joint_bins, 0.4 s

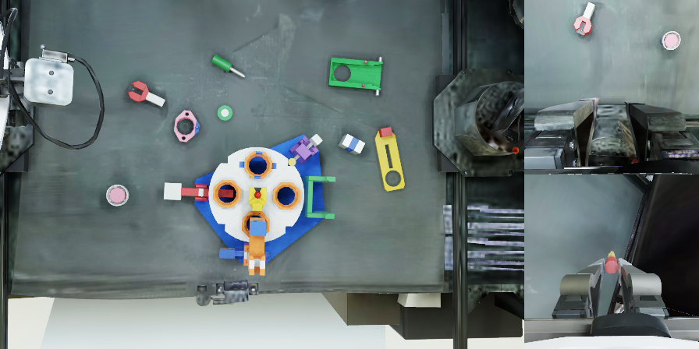R joints -35 17 -2 18 35 107, 287 33 190, 22 63 -75, 81 30 50, 16. L joints -2 -36 32 0 89 -3, -7 287 241, 0 -8 -100, -100 0 0, 26. Camera -122 0 852, 3 -6 -100, 0 -100 6

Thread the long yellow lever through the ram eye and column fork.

128 128 128 142 142 141 0 128 128 128 128 128 128 105
